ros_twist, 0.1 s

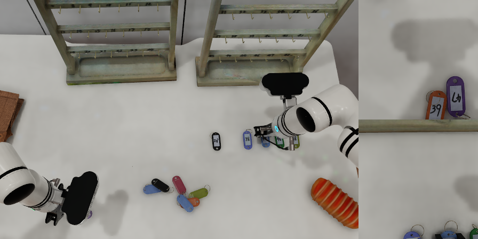R 435 -266 23, 20 1 -98, 3 -100 0, 21. L 254 236 16, -1 0 -100, -96 28 1, 0. Camera 151 3 866, 36 -5 -93, -2 -100 4

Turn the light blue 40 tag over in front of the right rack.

right_twist: {linear: {x: 0.000, y: -0.001, z: -0.010}, angular: {x: 0.00, y: 0.00, z: 0.00}}
right_gripper: {position: 0.016}
left_twist: {linear: {x: -0.001, y: 0.006, z: -0.014}, angular: {x: 0.00, y: 0.00, z: 0.00}}
left_gripper: {position: 0.000}
